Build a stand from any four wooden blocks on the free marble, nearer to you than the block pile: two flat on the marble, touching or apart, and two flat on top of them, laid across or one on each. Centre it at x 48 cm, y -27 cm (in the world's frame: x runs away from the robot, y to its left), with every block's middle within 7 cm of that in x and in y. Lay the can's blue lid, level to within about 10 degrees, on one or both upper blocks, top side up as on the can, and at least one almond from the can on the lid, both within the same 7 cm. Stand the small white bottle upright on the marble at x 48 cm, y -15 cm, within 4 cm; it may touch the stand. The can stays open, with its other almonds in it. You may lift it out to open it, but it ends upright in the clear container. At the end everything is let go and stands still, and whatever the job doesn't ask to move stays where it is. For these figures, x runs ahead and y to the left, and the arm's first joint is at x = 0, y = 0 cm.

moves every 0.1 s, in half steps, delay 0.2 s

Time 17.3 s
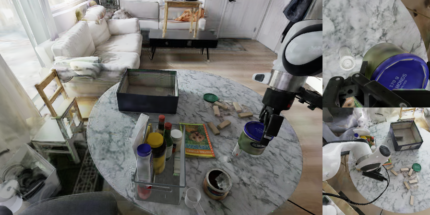C539 R588606345489595470460468414088e637482270

R574494531506506500490
R576498532508506500490
R587500535508508498490
R573498529508504498490
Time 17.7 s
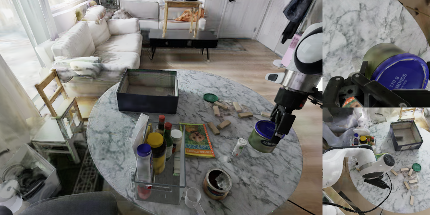C539 R598607348486595471456468416088e640481270

R566516527508502498490
R560536526508502498490
R562554528506502498490
R549576525
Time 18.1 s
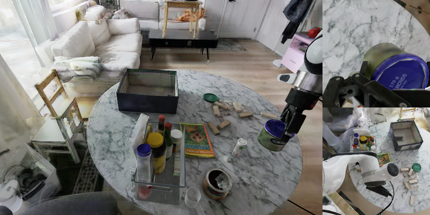C539 R609609351484595472452468418088e641481271

R532590524
R513582523
R502580522
R498572523
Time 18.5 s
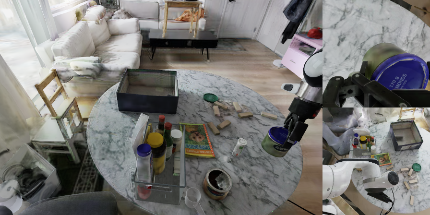C539 R616620352484595473450469419088e640483276

R496552522
R494546521
R492540521506496498490
R492530521506496500490
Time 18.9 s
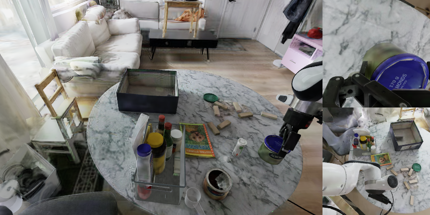C539 R617630352485595473450469419088e637486283

R492528521
R494524521
R494520521
R494520521
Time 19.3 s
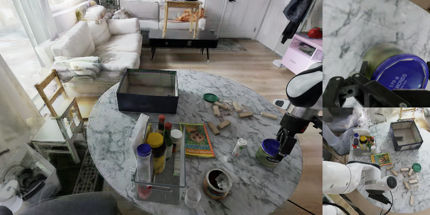C539 R617635352485595473450469419088e635488287

R494520521
R494516521
R494514521
R494512521
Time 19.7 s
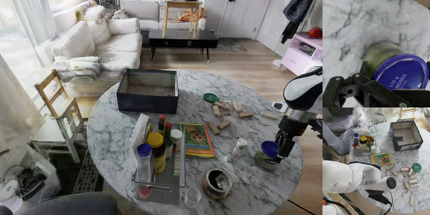C539 R617638352485595473450469419088e635489289

R494510523
R494508523
R494508523
R494508523
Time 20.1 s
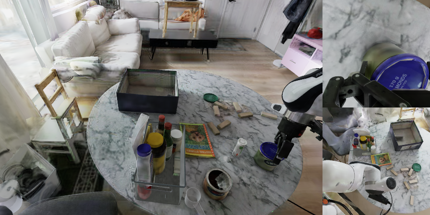C539 R617640352485595473450469419088e634489290

R494508523
R494508523
R495508520
R496508516
R496506514
R496506509
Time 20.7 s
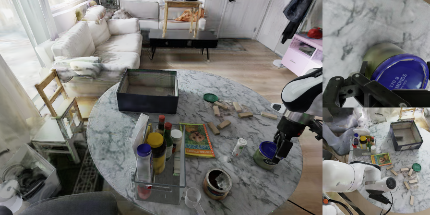C539 R616640353485595475451470418088e634489290

R498506507
R500500500
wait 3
R500500500500500500514
hold
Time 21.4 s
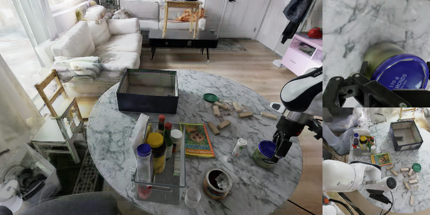C539 R616640354485596475451471418088e634490290

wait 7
R510498493
R521496488
R532486480
R541474476
R538434474
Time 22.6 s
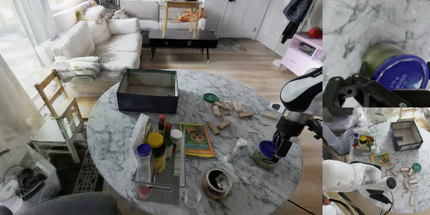C539 R617640354485596475452471417089e634490290

R531394476
R530382502502498499464
R532388524503500497464
R535412535503502495468
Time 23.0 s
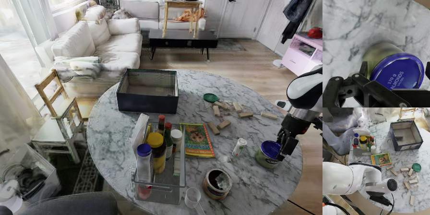C539 R620635354485596476452471417087e636488287

R542448550502502493479
R545476562502502491489
R549496569502500491500
R541504555498500492500
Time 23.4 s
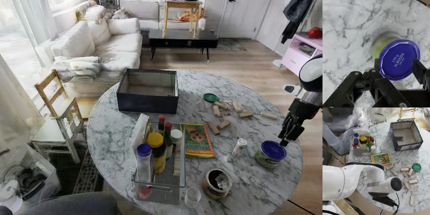C539 R623624362485597481453476415053e639485282

R543510560500498492500
R545510568500498492500
R549510582502496491500
R544506566502496491500
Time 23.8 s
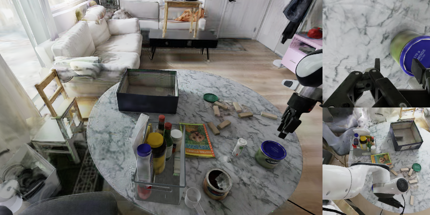C539 R627624372487598484451479415053e638488287

R545508568502496491500
R546508572502496491500
R549508583504496491500
R542506567502496491500
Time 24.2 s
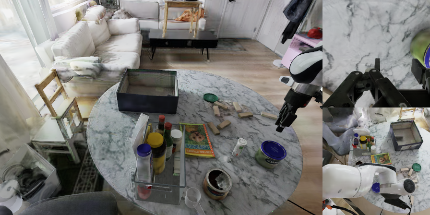C539 R632626383489599487452483414053e637492294

R544508571502496491500
R545508574504496491500
R549508583504496491500
R545504568502498491500
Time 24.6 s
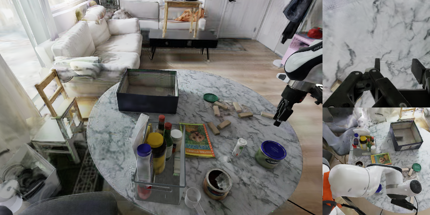C539 R636628392491599490452487413053e636496300

R546506572504498491500
R547506576504496491500
R548506584504496491500
R543504569502496491500
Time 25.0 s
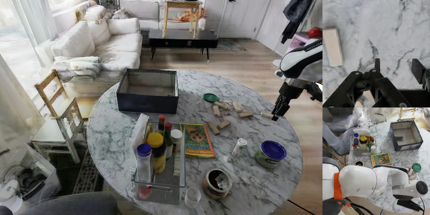C539 R640630404493600494452491413053e636502307

R542506565502496491500
R538504558500498492500
R537502554500498492500
R534500546500498494500
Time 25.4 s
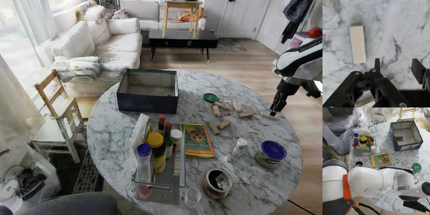C539 R645632415496600498453496412053e637507313

R532498537498498494500
R527496529496498495500
R522492519496498495500
R519492515496498495500
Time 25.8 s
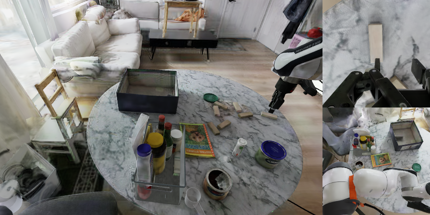C539 R648633422497600501453499412053e637512317

R518490511494498495500
R520490511494498495500
R522492512496498495500
R525492514496498495500
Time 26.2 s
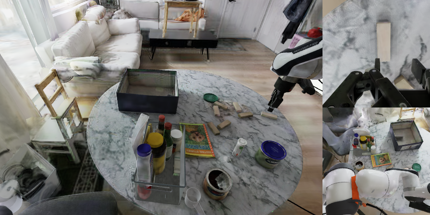C539 R648634425498600501453500412053e637514319

R521492508496498495500
R520490503494498495500
R516490499494498495500
R515488496494498495500
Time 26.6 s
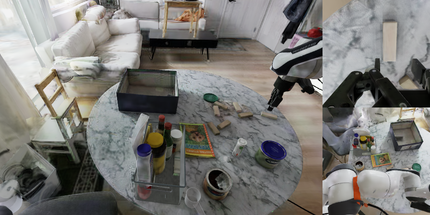C539 R649634428498600502454501411053e638516320

R515488494494498495500
R515488494494500495500
R515488494494500495500
R515488494494500495500
R515488494494500495500
R515488494494500495500
R513490494
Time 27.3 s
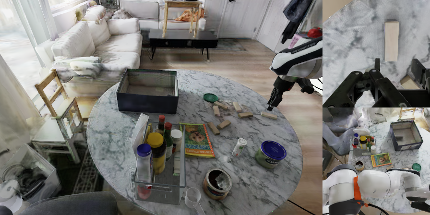C539 R649634429498600502454501411053e638516320

R509492495
R505496496
R503498497
R501498498
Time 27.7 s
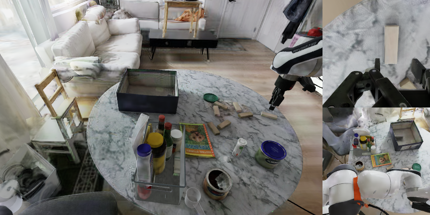C539 R651633428500600500455500411053e638516320

hold
hold
hold
Re502498499
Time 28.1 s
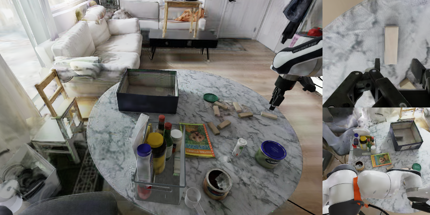C539 R651633428500600500455500411053e638516320

Re500500500
Re500500500
Re500500500
hold
